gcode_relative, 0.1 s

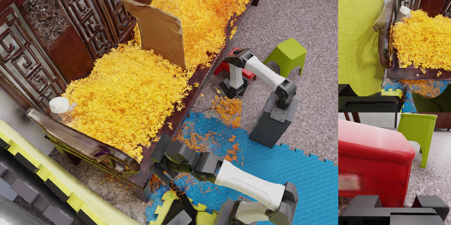R 223 -556 37, -26 -91 -32, -97 25 6, 20. L 337 316 569, 75 2 -66, 2 -100 0, 73. Camera 149 631 1592, 23 -45 -86, -89 -46 0

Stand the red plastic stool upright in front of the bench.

T1 G91 G1 X-0.1 Y-0.4 Z-0.1 A0.0 B0.0 C0.0 S0.0
